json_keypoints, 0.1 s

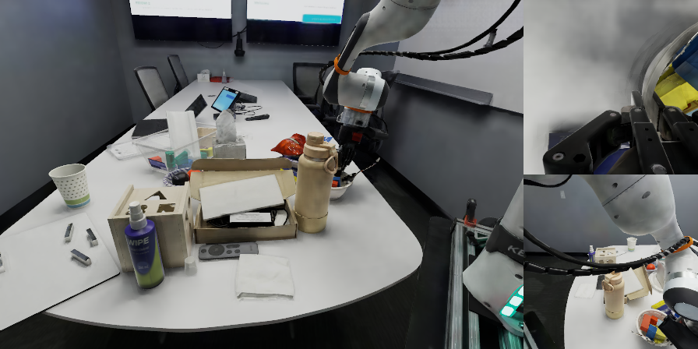R 436 -281 51, 4 26 -96, 14 95 26, 12. Camera 180 551 447, 52 -73 -44, -81 -59 2
{"arm": {"points": [431.2, -312.4, 167.1, 433.3, -295.9, 47.2, 437.8, -265.8, 55.6]}}

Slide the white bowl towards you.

{"arm": {"points": [422.6, -311.1, 171.8, 425.9, -289.0, 53.4, 429.1, -270.0, 58.7]}}
